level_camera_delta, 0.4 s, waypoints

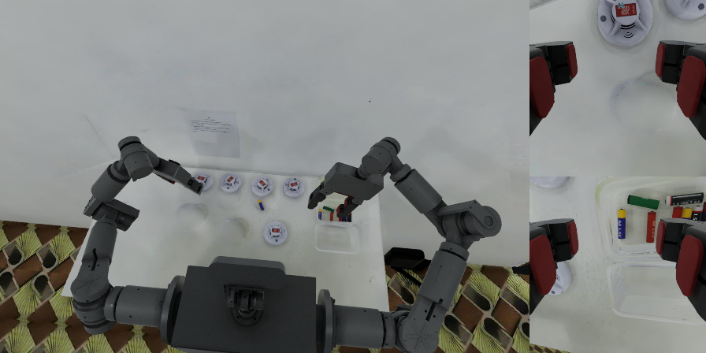R 267 1184 591, -23 97 5, 95 23 -19, 106. L -313 1173 691, 15 95 27, 89 -1 -46, 106. Camera 1271, 1 85 53, 100 -1 0

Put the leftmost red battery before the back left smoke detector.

R536510499495503475499 L500500500500500500500
